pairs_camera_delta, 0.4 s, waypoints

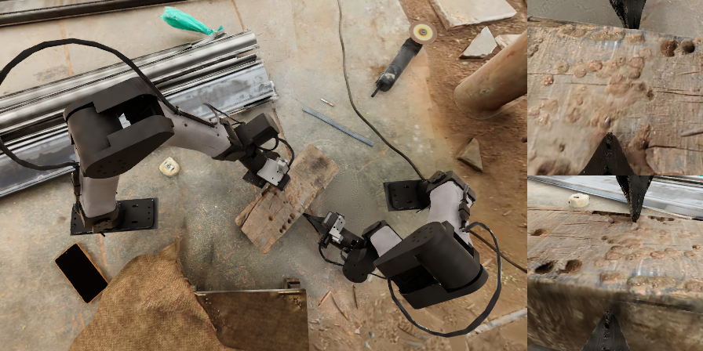R 123 116 748, -81 -49 32, 56 -80 20, 0. L 41 27 735, 58 59 56, -59 78 -22, 0. Camera 828, 4 -24 -97

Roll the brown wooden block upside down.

R: position x=-9 y=-25 z=-31 rotation rx=-3.5 ry=-7.0 rz=+9.3 | L: position x=-29 y=-1 z=+20 rotation rx=+0.8 ry=-7.4 rz=-0.2
